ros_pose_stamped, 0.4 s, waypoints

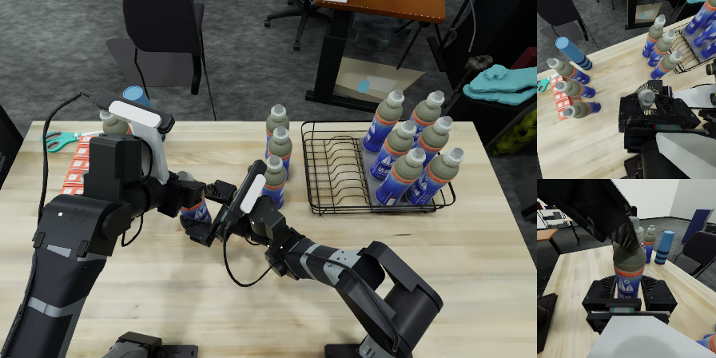R 315 159 187, 40 91 -11, 92 -40 0, 61. L 323 154 292, 64 -28 -72, -41 -91 -1, 38. Camera -2 -5 848, 50 -2 -86, -1 -100 1
right_pose: {position: {x: 0.3150, y: 0.1594, z: 0.1871}, orientation: {x: -0.625, y: -0.407, z: -0.557, w: 0.364}}
right_gripper: {position: 0.0606}
left_pose: {position: {x: 0.3227, y: 0.1539, z: 0.2924}, orientation: {x: 0.906, y: -0.195, z: 0.369, w: 0.073}}
left_gripper: {position: 0.0382}

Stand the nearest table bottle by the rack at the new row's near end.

right_pose: {position: {x: 0.3116, y: 0.1522, z: 0.1824}, orientation: {x: -0.639, y: -0.401, z: -0.554, w: 0.352}}
right_gripper: {position: 0.0923}
left_pose: {position: {x: 0.3216, y: 0.1615, z: 0.2907}, orientation: {x: 0.909, y: -0.174, z: 0.371, w: 0.072}}
left_gripper: {position: 0.0000}
